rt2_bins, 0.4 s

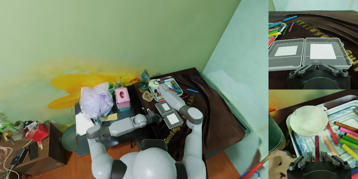R 798 -153 38, 54 -1 -84, -3 -100 0, 24. L 501 -194 38, 36 -77 -53, -90 -43 0, 1. Camera -85 65 1187, 62 2 -78, 3 -100 0

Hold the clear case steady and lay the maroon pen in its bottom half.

0 130 128 120 128 128 128 191 128 127 122 128 128 128 253
